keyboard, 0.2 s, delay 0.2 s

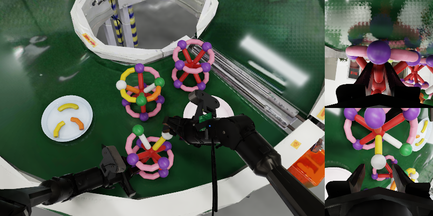R 25 674 253, -51 81 28, -81 -57 17, 52. L -71 796 200, 79 43 44, -53 9 85, 17. Camera 838, -1 90 44, 100 1 0

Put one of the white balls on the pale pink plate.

R> a3 f6 w1 x3 L> x17
